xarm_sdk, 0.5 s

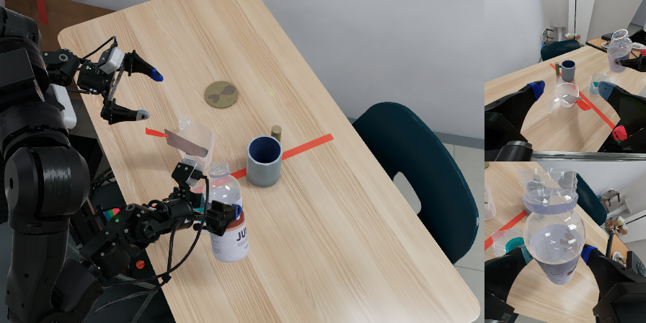R 263 -154 193, 83 12 -54, 43 -76 48, 72. L 222 123 234, 79 -57 -24, -59 -81 -1, 94. Camera 96 -607 1145, 22 47 -85, 91 -41 0
right.set_servo_cartesian([262.7, -153.7, 192.7, 138.3, -43.3, 60.9])
right.set_gripper_position(653)
left.set_servo_cartesian([221.7, 123.5, 233.6, -178.4, -76.3, -37.7])
left.set_gripper_position(850)

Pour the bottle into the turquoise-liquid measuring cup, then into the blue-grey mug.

right.set_servo_cartesian([397.0, -114.8, 203.9, 131.3, -44.5, 76.0])
right.set_gripper_position(276)
